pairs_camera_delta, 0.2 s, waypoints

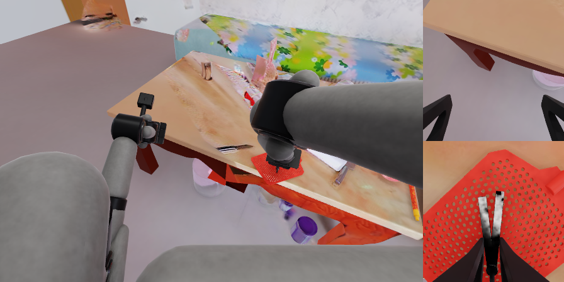R 244 78 758, 12 36 92, 94 25 -22, 15. L -221 -36 710, -13 -4 99, 98 17 14, 89. Base. Camera 619, 1 -70 -72

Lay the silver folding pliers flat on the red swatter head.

R: position x=+2 y=-1 z=+0 rotation rx=-0.2 ry=+0.2 rz=+0.5 grip=+25 | L: position x=+0 y=+0 z=+0 rotation rx=+0.0 ry=+0.4 rz=+0.1 grip=-1 | base forward=+0 left=+0 turn_left=+0.0
